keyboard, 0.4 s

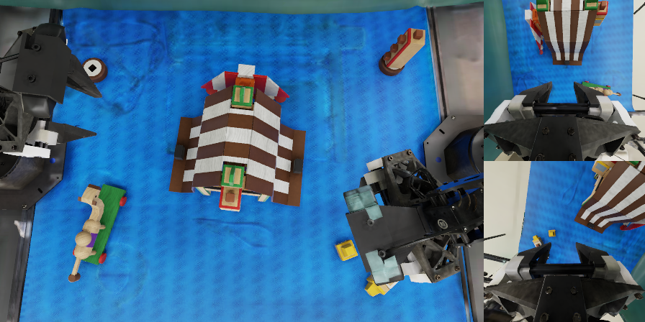R 189 482 14, -24 97 -5, -30 -2 95, 58. L -216 448 164, 45 89 3, -9 8 -99, 48. Camera 678, 0 98 20, 100 0 0

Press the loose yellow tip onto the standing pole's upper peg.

R> d7 f36 s26 q2 l4
